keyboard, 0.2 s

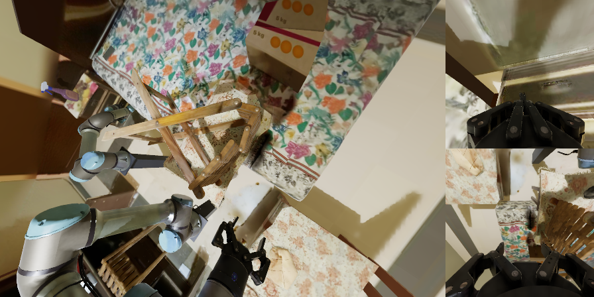R -44 454 -191, 25 88 40, -82 -3 58, 87. L -1620 1275 691, -44 73 52, -76 0 -65, 0. Camera 1458, -27 96 10, 96 27 0

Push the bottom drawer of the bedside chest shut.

L> d9 f1 s6
